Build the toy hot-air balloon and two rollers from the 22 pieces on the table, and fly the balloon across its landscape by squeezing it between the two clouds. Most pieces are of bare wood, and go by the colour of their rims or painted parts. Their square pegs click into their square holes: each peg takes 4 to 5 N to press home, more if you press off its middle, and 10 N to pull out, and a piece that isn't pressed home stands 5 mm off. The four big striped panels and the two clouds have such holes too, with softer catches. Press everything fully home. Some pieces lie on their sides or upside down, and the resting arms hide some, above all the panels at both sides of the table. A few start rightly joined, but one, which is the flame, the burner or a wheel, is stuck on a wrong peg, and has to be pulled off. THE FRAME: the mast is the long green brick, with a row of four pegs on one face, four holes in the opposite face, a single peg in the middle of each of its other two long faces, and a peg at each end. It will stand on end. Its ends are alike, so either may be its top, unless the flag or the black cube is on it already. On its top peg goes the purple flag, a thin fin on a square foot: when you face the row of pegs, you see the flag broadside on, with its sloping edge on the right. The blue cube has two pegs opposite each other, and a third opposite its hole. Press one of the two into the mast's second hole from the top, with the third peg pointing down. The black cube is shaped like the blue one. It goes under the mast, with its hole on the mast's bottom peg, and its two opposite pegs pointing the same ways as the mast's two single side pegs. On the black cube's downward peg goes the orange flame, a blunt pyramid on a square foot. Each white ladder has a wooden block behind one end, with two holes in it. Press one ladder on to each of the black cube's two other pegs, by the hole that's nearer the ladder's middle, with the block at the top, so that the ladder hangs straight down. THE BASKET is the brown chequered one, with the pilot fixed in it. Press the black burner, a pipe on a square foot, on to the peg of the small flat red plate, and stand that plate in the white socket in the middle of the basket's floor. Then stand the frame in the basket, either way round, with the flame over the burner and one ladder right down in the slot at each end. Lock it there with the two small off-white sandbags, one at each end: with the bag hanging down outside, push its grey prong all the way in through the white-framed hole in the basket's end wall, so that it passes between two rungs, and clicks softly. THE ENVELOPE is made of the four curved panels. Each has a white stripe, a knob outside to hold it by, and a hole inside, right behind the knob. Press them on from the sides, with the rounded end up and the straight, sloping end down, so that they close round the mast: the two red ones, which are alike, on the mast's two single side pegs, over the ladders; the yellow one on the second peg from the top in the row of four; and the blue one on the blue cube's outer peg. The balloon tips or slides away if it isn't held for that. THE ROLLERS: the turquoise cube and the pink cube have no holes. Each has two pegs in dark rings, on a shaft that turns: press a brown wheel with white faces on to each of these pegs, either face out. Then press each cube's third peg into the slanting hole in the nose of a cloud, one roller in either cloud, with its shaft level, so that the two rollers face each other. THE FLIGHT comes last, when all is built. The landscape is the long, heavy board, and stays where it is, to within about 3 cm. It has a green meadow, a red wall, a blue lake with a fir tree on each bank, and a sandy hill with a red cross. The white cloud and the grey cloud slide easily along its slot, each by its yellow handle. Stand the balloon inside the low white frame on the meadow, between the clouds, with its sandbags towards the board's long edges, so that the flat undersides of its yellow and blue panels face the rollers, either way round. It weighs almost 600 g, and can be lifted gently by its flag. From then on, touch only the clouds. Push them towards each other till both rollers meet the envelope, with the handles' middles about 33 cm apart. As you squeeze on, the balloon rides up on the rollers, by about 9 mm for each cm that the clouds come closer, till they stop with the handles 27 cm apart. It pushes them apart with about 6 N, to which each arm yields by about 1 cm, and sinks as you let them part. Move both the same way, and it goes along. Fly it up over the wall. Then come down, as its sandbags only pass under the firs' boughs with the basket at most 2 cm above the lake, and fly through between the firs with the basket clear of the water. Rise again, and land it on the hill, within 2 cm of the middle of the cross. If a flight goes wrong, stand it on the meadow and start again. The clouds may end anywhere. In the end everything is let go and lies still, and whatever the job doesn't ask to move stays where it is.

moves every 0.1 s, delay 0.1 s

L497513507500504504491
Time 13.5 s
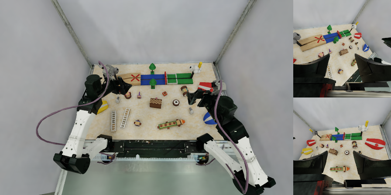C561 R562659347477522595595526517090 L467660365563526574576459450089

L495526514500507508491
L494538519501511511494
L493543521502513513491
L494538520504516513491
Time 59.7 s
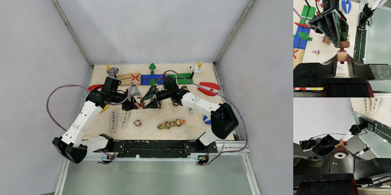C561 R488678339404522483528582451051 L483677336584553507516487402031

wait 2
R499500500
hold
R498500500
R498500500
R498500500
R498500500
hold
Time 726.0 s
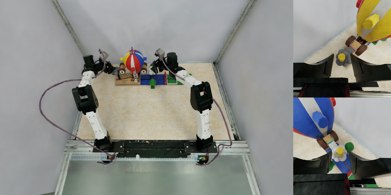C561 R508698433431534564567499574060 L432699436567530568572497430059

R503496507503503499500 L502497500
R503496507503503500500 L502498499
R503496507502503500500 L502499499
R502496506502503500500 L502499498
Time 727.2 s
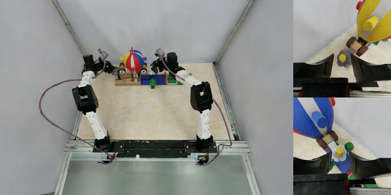C561 R508698433431534564568499574060 L432698437567529568572499430059

R518470491502503499500 L487474481
R526457483502503499500 L480461473
R531449481503502500500 L475451468
R532451480502502500500 L476448467
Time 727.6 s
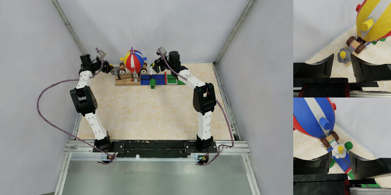C561 R514686428432532566569498572060 L426691432565530570574498432059

R530461479 L480450467500504500500
R519485485498500497500 L491469474498505499500
R510505492496500497500 L500486481496505498500
R503518498496499496500 L506501487495504497500
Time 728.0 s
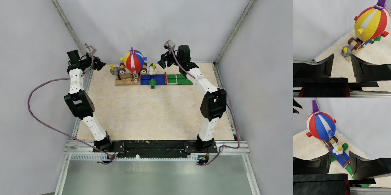C561 R521670423432528568570496572060 L419676427564528571574502433059

R501523502495500496500 L507506490495504497500
R501520503497500497500 L506503493497503498500
R501517504498500497500 L506502494498503498500
R501516505 L505501495498503498500
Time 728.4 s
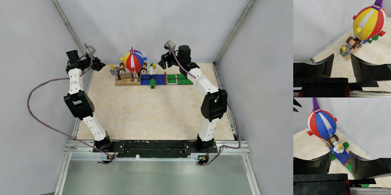C561 R521673422432531567570497572060 L419677425565529570573500432059

R501515505 L505501495499503498500
R501515505 L505501495499503498500
R501515505 L505501495499503498500
R501515505 L505501495499503498500
R501515505 L505501495499503498500
R501514505 L505501495499503498500
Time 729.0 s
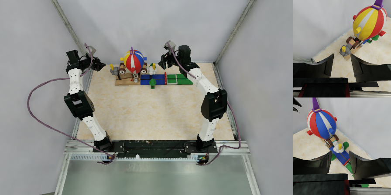C561 R521673422432531567569496572060 L419677425565530570573500432059

R501514505 L505501495499503498500
R500514504 L505501495499503499500
R500513504 L503502496
R500514504 L502502497
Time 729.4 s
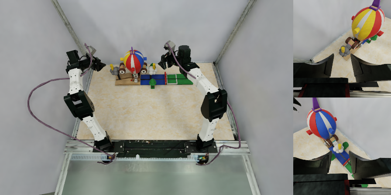C561 R521673422432531567569495572060 L420677425567529569572499430059

R500514504 L502501498
R500514504 L501501498
R500514504
R500513504
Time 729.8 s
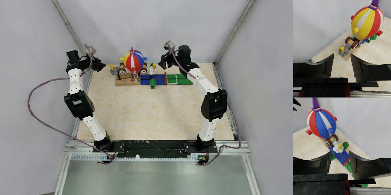C561 R521673422432531567569495572060 L420677424567529568572499430059

R500512504
R500510504
R501509503
R501508503
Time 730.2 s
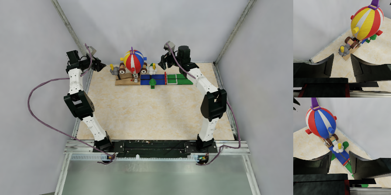C561 R521674422432532566569496572060 L420678424567529568571498430059

R501508503
R501508503
R501508503
R501508503
R501508503
R501508503
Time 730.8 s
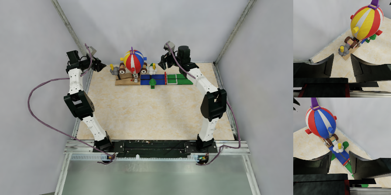C561 R521675422432532566569496572060 L420678424567529568571498430059

R501506503
R501502502
hold
R500497500
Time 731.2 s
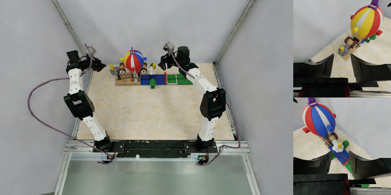C561 R521677423433533566569497572060 L420678424567529568571498430059

R500497500
R500497500
R500497500
R500497500
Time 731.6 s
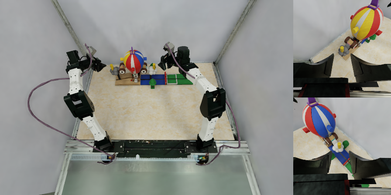C561 R521677423433533566569497572060 L420678424567529568571498430059

R500497500
R500497500
R500497500
R500498500
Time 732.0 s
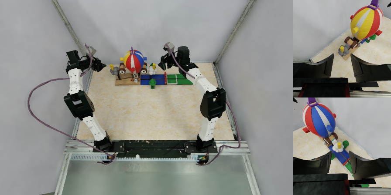C561 R521677423433533566569497572060 L420678424567529568571498430059

R500498500
R500498500
R500498500
R500497500
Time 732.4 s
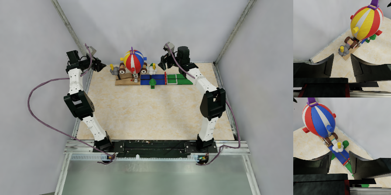C561 R521677423433533566569497572060 L420678424567529568571498430059

R500497500
R500498500
R500498500
done
